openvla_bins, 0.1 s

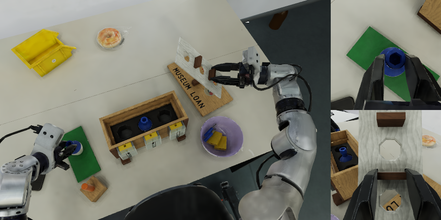R 139 -101 602, -97 -8 23, 17 -90 41, 32. L -275 103 622, 26 -21 94, 91 38 -16, 21. Camera 688, 0 -42 -91

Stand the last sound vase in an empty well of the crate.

128 128 128 128 128 128 0 128 125 121 128 128 128 46
